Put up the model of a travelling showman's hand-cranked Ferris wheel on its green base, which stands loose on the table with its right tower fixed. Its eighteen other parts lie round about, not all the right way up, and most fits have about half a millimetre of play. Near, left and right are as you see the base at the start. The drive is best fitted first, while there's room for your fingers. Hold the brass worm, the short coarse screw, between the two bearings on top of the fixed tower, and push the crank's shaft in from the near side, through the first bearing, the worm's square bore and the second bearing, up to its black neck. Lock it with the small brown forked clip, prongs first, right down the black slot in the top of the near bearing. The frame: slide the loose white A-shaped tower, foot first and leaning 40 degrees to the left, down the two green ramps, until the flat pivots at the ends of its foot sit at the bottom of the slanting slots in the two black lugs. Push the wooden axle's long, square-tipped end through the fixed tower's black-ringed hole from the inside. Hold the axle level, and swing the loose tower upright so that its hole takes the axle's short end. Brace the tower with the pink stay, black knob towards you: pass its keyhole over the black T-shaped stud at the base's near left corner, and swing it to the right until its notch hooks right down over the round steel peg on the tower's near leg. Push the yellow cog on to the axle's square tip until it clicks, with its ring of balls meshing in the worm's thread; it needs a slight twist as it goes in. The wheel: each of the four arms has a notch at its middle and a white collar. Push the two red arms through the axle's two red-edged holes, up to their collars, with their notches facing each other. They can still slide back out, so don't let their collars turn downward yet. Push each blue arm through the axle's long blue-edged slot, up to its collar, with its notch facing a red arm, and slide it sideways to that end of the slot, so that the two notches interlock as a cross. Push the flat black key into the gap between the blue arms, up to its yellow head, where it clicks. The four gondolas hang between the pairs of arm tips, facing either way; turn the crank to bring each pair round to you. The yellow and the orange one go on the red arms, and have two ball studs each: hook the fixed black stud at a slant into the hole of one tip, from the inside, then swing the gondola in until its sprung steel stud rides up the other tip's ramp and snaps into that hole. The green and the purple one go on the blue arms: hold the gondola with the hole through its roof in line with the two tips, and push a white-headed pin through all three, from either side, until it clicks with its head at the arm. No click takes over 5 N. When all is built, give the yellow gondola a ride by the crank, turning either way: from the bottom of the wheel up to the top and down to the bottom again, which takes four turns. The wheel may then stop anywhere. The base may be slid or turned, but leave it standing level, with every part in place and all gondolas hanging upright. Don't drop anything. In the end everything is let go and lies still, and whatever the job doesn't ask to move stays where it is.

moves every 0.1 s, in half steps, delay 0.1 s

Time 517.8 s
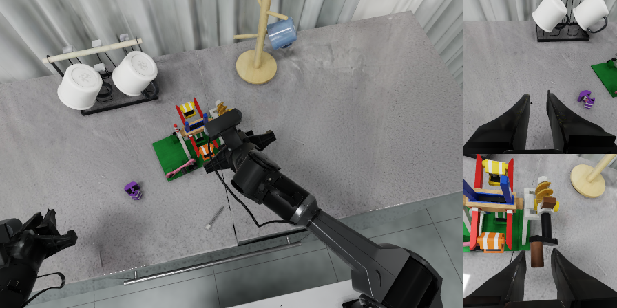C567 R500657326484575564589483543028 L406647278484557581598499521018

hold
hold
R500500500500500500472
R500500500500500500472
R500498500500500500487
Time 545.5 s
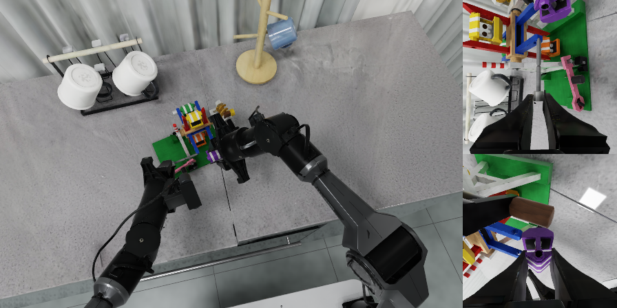C567 R487664318443581514543544421025 L460664313504550587522584451009

R473480515504502516490 L488496503502494500491
R473480515504502516490 L490498501
R473480515504502516490 L508500499
R473480515504504516490 L514502499498506498491
R473480515504504516490 L516502498498506500491
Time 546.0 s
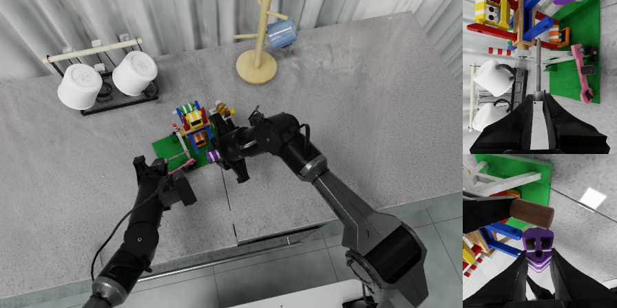C567 R487664318443581514543544421025 L456663314498548588525585454009

R473480513504504516490 L514504497498506500491
R473480515506502516490 L512504497
R473480515506502516490 L512504497
R473480515506502516490 L508502497
R473480513506502516490 L504502500
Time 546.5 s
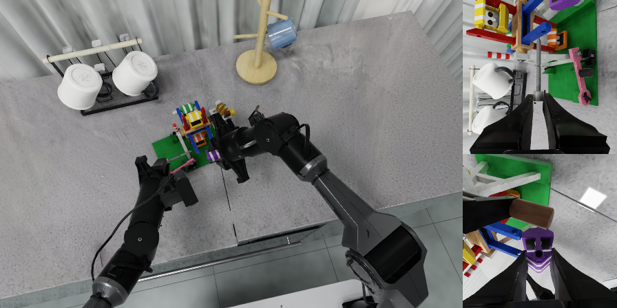C567 R487664318443581514543544421025 L457663314500549587524585453009

R473480513506502516490
R473480515506502516490
R473480515506502516490
R484488506503502510490
R492494501500500504490
R496498496498500502490
R496496496
R495496490496500504490
